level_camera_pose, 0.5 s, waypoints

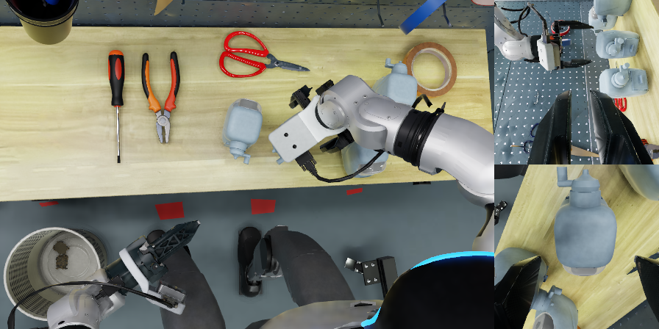R 242 765 141, 0 100 -1, -59 1 81, 74. L 55 734 -18, 81 0 59, 0 100 0, 14. Camera 876, 18 98 10, 98 -18 0
R560691285500600499441501581074 L514683246581500559500600500014

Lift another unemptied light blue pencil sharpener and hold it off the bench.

R560710285501600499440501580076 L514683246581500559500600500015
